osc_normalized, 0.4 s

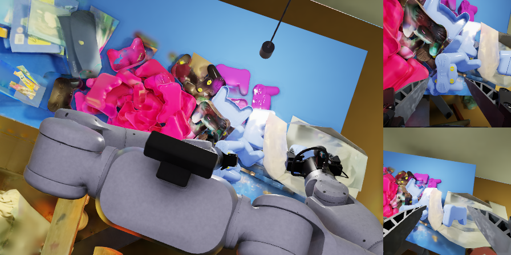R 252 -284 240, 55 18 -81, 27 -96 -4, 82. L 161 -70 113, 19 -24 -95, 21 -94 27, 75. Camera -10 -45 1699, 15 5 -99, 35 -94 0

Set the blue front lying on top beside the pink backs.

[0.000, 0.000, 0.000, 0.000, 0.000, 0.000, -0.98, 0.023, -0.029, -0.108, 0.012, 0.003, 0.001, -0.80]
